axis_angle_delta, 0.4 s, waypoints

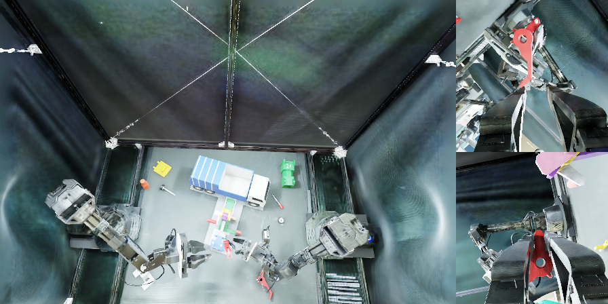R -51 -18 179, 55 83 -7, -16 2 -99, 11. L -112 46 245, 26 -93 -27, 78 3 63, 23. Camera -218 11 1257, 44 -2 -90, 3 -100 3

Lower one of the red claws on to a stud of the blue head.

right position: -0.1 0.9 1.1; rotation: 0.95 0.17 -0.27 2.2; gripper: 0.0
left position: 0.0 -0.7 0.5; rotation: -0.44 -0.51 0.74 2.4; gripper: 2.3
